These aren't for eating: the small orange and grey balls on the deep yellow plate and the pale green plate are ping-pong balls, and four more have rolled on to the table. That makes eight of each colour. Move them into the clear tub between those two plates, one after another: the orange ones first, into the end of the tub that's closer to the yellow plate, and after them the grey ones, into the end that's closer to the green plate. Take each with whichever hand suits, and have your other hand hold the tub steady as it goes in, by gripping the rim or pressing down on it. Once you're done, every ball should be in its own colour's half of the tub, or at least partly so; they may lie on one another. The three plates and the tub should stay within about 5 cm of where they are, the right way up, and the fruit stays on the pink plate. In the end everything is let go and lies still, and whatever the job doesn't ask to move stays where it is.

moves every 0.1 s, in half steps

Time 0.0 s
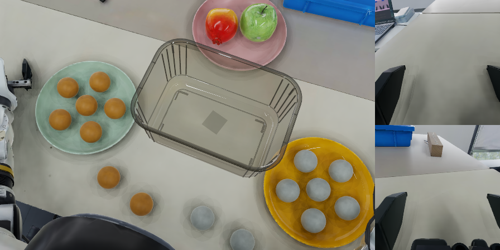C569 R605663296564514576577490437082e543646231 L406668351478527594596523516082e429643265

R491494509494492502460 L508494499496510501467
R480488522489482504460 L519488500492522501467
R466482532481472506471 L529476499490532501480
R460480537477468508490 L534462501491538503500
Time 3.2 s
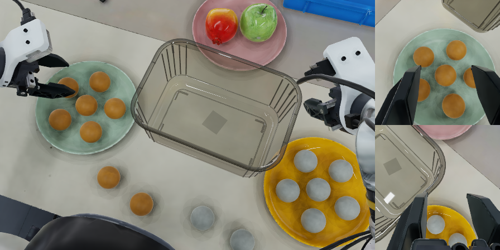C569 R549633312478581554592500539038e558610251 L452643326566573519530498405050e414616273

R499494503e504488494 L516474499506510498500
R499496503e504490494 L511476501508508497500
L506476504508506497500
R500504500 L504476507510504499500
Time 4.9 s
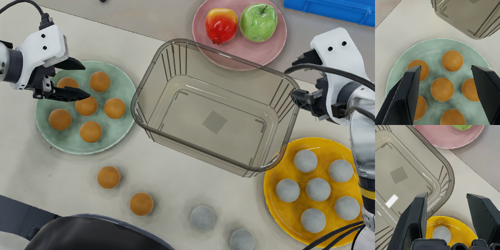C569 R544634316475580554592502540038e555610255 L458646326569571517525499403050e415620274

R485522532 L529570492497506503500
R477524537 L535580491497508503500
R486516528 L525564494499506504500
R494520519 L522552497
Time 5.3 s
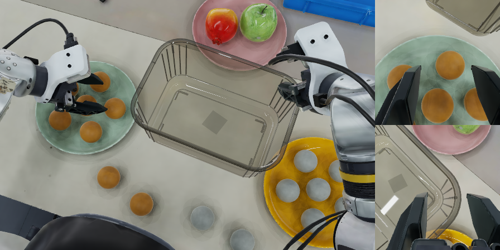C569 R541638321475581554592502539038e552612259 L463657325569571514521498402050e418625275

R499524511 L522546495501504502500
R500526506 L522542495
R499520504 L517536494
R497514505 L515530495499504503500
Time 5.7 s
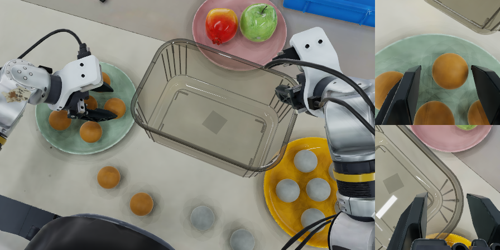C569 R541642322476581554592502539038e551614259 L467663324569571513520498402050e420628275

R497512505 L511526496
R497510505 L511524496
R497510505e503498497 L511522494
R499510504e505498496 L511520494
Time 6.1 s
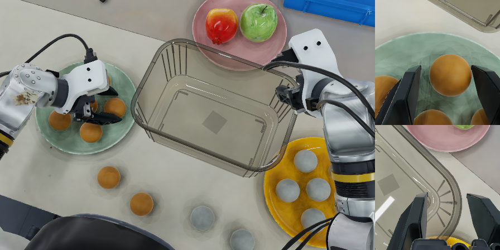C569 R541644323477581555593500538038e551615259 L468666324569572512520498402050e422630275

R494512500 L511518494500504500500
R492506503 L509516495
R494504502 L507510496
R496504499 L505506496
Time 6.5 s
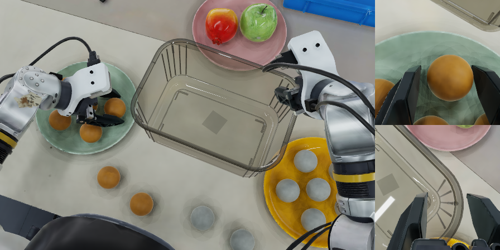C569 R541645323477581555592500538038e552615258 L469668324569571512519498402050e422631275

R494504500 L505504496
R494502500 L505504496
R494502500 L505504496
R496502499 L503504497
hold
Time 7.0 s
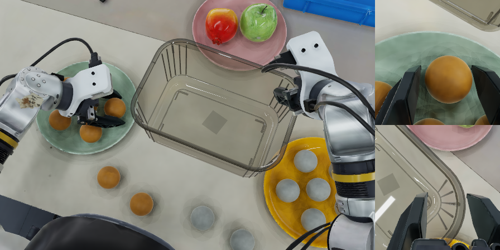C569 R541645323477581554592501539038e552615258 L469669324569572511518498402050e422631275

hold
hold
hold
R500500500500502500461 L500500500500500500474
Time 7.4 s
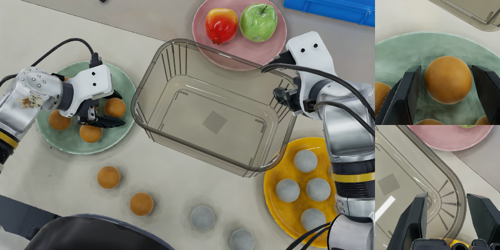C569 R541645323477581554592500539031e552615258 L469669323569572511518498402044e422631275

R500500500500502500461 L500500500500500500474
R500500500500502500477 L500500500500500500486
R502498499502500499494 L500500500500500500491
R503498501502500499494 L500500500500500500491
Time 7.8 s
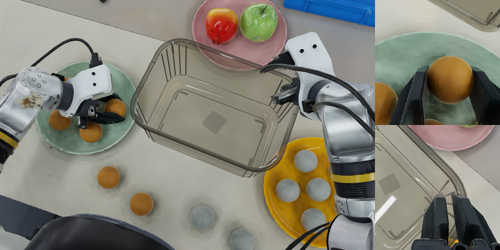C569 R540645323476581554592501539007e552615258 L469669323569572511518498402034e422631275

R503498501502500499494 L500500500500500500491
L501470502500502500490
L503440501500506500490
L504442499
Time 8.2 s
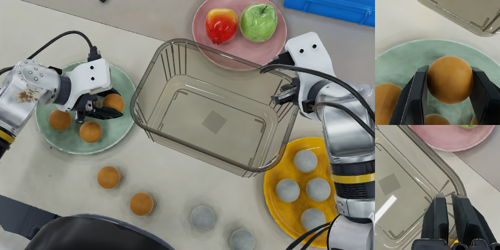C569 R540645323476580555592501539007e552615258 L469663324568572511516499401034e422629276

L506438500497506497490
L506430504497506497490
L505416509499506498490
L503442503
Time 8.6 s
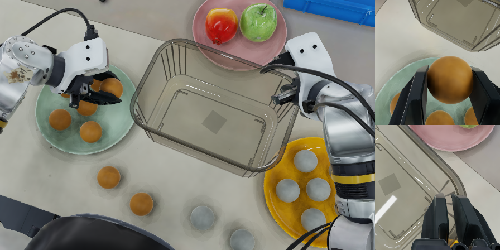C569 R540645323476580555592501539007e552615258 L470651326569572508513500401034e422623280

L509444501497504499490
L516436503497504497490
L520422504497506499490
L513452500
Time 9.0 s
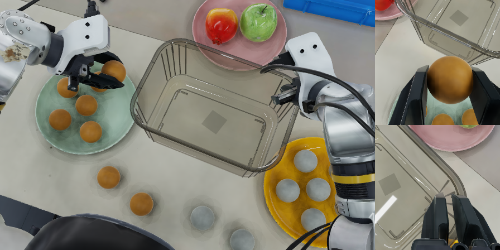C569 R540645323476580555592501539007e552615258 L474639327570571507509500400034e424618284

L530468494496502501490
L549472490496504499490
L570464487497506499490
L571488487498506501490e536486526
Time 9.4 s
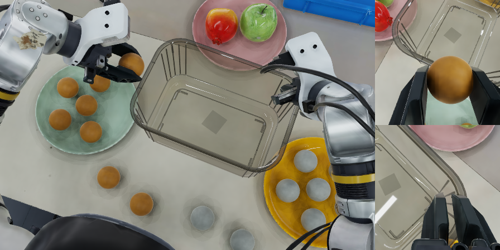C569 R540645323476580555592501539007e552615258 L483633326571570504505500400034e429616288

L573512484497504503490e537498523
L575526479497506503490
L551518487
L543526490
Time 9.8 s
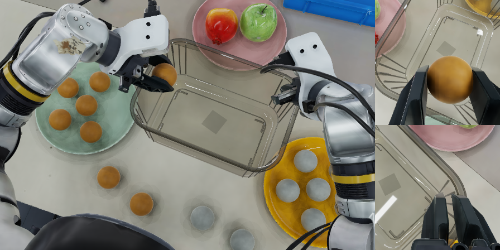C569 R540645323476580555592501539007e552615258 L495637323570571500502499400034e435617291

L547536491499500504490
L562546484
L539534491
Re504490499 L537534492501500504490
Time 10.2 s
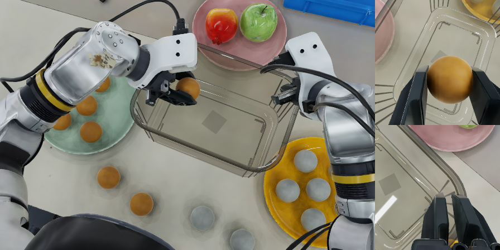C569 R540645323476580555592501539007e552615258 L504643320569572499500498400034e441621292

Re504490499 L543544490
L556554484501502504490
R497502499 L537540490
L533540491
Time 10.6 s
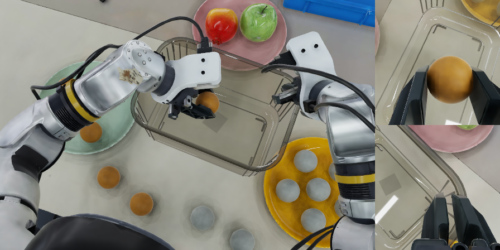C569 R540645323476580555592501539006e552614258 L512651317568573498499499400034e447625292

L540548487501500504490
L554558478
L534540489
L525540492
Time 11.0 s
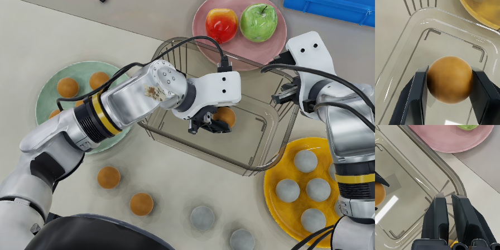C569 R540645323476580555592501539006e552614258 L519659314567574498499498400034e453629290

L520542496
L517534494
L517528494
L519526494503500501490
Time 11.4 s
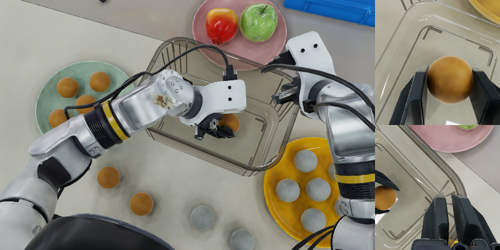C569 R540645323476580555592501539006e552614258 L522664313567574499499499400034e455631289

L520526491
L516522492
L515516493
L516512492
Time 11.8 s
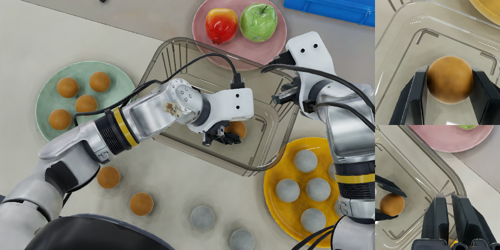C569 R540645323476580555592501539006e552614258 L525668312567574499500499400034e458632287

L516508491
L516506492
L518504492
L515504495
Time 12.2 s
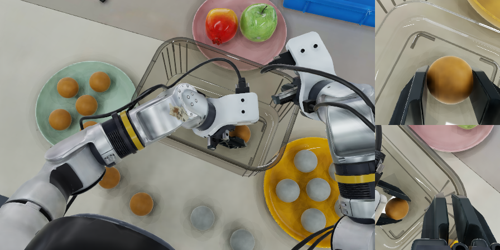C569 R540645323476580555592501539007e552614258 L528669311567574499500498400034e460633287

L509498497
L504498499
L503498497
L503498497
L503498497
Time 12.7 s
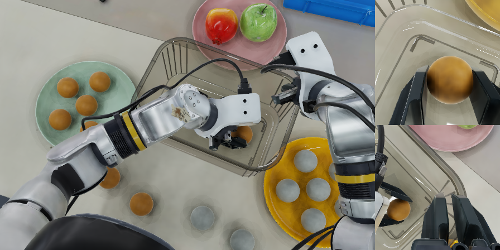C569 R540645323476580555592501539007e552614258 L528669311567574499500499400034e461633286

hold
hold
hold
hold
hold
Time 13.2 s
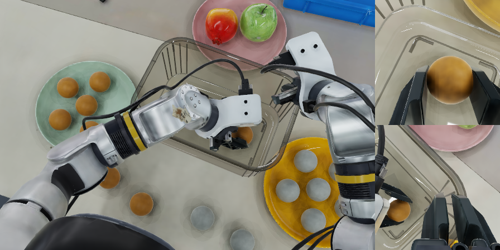C569 R540645323476580555592501539007e552614258 L528669311567575499499499400034e461632286

L502500499501500502519
L500500500501500502519
L500500500501500502513
hold
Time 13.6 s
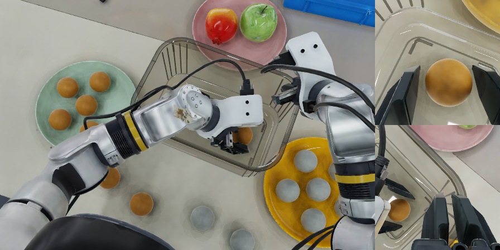C569 R540645323476580555592501539007e552614258 L529669310566575499499500400051e461632287

hold
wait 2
L488476502
L477450501
L470426499499502496500
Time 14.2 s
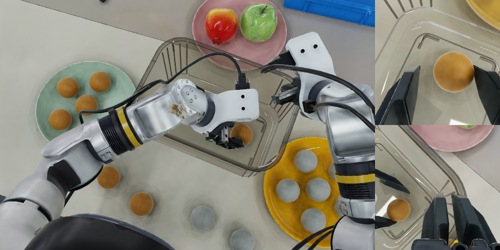C569 R540645323476580555592501539007e552614258 L525664312565576501500502400051e458630288

L473416494496506493500
L464402493494510489500
L455392492494514487500
L441392480494516487500
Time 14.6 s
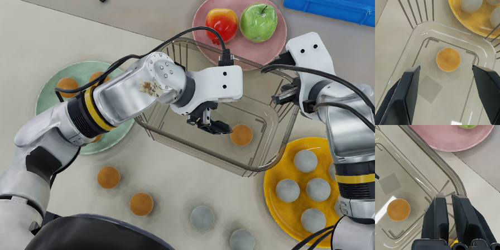C569 R540645323476580555592501539007e552614258 L518648313568573497495501400051e451625292

L434396467494518487500
L434424453494516487500
L438448447496516489500
L441464442496514489500
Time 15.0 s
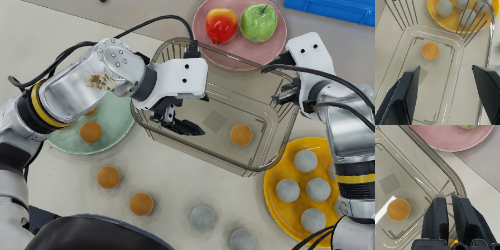C569 R540645323476580555592501539007e552614258 L506636305572569490486500401051e439621291

L441476442497514491500
L441488437497514492500
L441496437498512494500
L463494460498508494500
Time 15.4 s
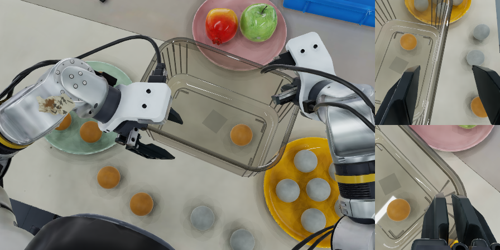C569 R540645323476580555592501539007e552614258 L496634295573566484478500402051e429623285

L466506463499508496500
L461522458497506497500
L449534448497508499500
L456542456499508498500
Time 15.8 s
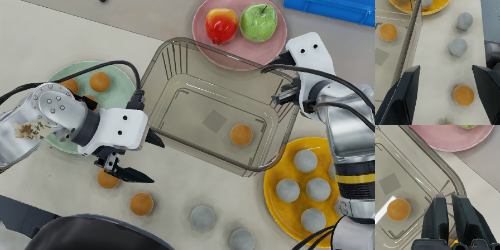C569 R540645323476580555592501539007e552614258 L488639287572566479474498403051e421626277

L463552466501506497500
L469558477
L478540486504504499500e471498457
L482534491e480492471
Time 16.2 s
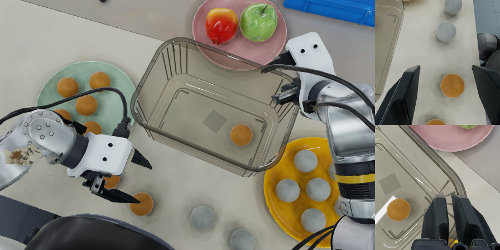C569 R540645323476580555592501539007e552614258 L484648282572565477471499404051e415629267

L487536492
L486540490
L487534494499498503500
L487530494
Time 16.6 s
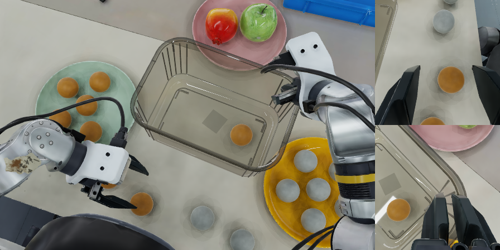C569 R540645323476580555592501539007e552614258 L482653281572566478470500404052e413629263

L489526493
L491524492
L491522492
L491522492
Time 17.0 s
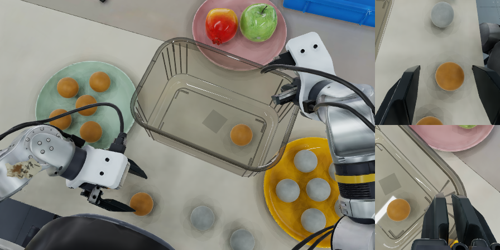C569 R540645323476580555592501539007e552614258 L481656280572566478471500404052e413629261

L489522491
L491516492
L494510494
L494506496
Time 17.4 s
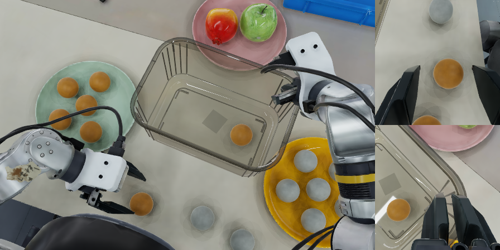C569 R540645323476580555592501539007e552614258 L481658280572566478471500404052e413629260

L494506496494500502500
L494506496
L494506496
L496504495
L497502497
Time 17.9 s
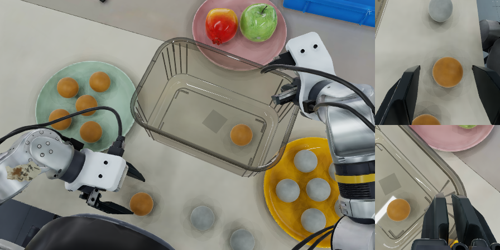C569 R540645323476580555592501539007e552614258 L480659280572566477471499404052e413629260

hold
hold
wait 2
L505518496
L511532494500498500500
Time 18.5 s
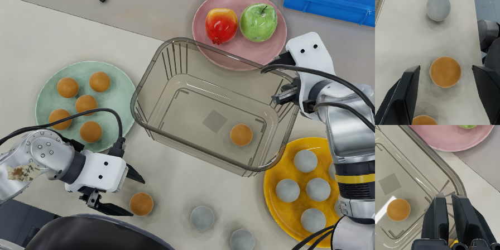C569 R540645323476580555592501539007e552614258 L480660279572566476471497404052e413630260

L513538494
L511532494
L509526495503498501500
L507522496
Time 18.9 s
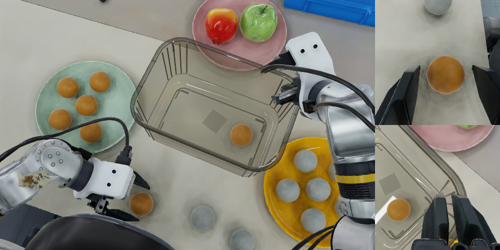C569 R540645323476580555592501539007e552614258 L482665278571566477472497404052e414632259

L508520497
L508518497
L508516497
L508516499
